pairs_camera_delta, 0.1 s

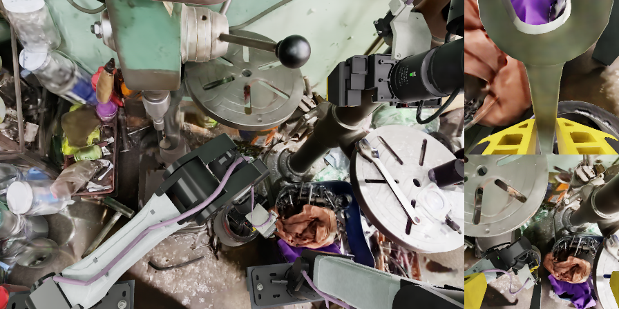R 211 -101 445, -20 -6 98, 98 -3 20, 94. L 78 204 833, 43 67 60, -71 67 -24, 15. Camera 1013, 19 -42 -89

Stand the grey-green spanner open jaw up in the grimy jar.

L: position x=-22 y=+13 z=+21 rotation rx=-0.7 ry=-2.9 rz=+0.8 grip=+21
